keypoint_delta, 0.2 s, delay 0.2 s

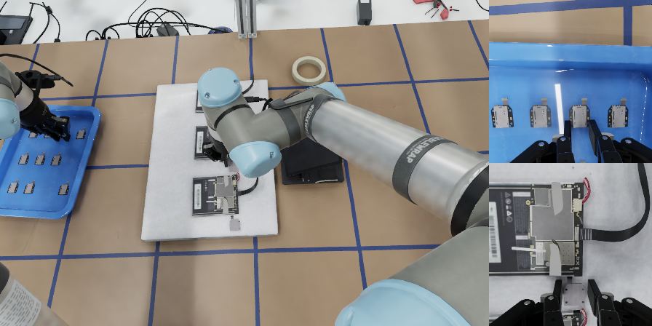R -65 743 344, 0 100 0, 100 0 2, 34. L -563 762 443, 0 100 0, 100 0 -3, 25. Camera 778, -4 91 42, 100 5 0

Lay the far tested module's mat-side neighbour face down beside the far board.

R500488500499500500499500500 L500488499475501502526500500
